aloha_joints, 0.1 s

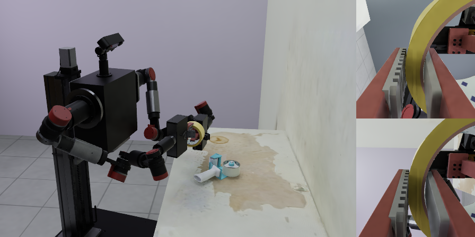R joints 142 -122 -43 -90 44 121 20, 459 -63 301, 13 99 0, 0 0 -100, 11. L joints -108 -119 94 -103 -60 92 -31, 459 -19 216, 2 -100 0, 0 0 100, 11. Torso joints 441. Base. Head 0 50. Camera 899 -1458 869, -31 89 -34, 94 33 0
[-1.886, -2.079, 1.632, -1.803, -1.052, 1.610, -0.546, 0.16, 2.472, -2.126, -0.749, -1.570, 0.767, 2.118, 0.349, 0.15, 0.441, 0.000, 0.000, 0.000, 0.000, 0.873]

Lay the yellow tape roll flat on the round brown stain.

[-1.886, -2.080, 1.634, -1.802, -1.052, 1.610, -0.545, 0.00, 2.472, -2.127, -0.750, -1.569, 0.768, 2.117, 0.350, 0.48, 0.441, 0.000, 0.000, 0.000, 0.000, 0.870]
